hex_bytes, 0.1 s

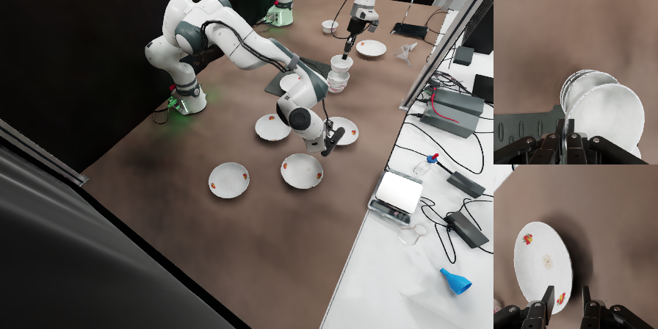R 284 781 635, 46 79 42, -58 62 -53, 34. L 458 698 1102, -17 96 -23, -47 -28 -84, 6. Camera 860, -7 83 55, 100 8 0

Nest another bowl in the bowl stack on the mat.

8008008008008008009EA8037FC8197FF7FC807FFA
